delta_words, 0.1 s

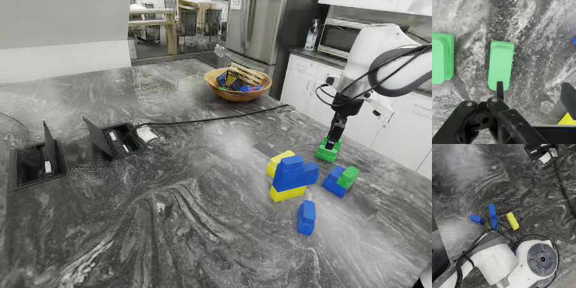R 393 413 630, -3 100 0, -45 -2 -89, 64. Camera 497, 3 57 82, 100 -5 0

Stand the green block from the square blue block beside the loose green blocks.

R right 12 up 16 near 23 tipaway 1 ccw 14 tipright 2 open 1
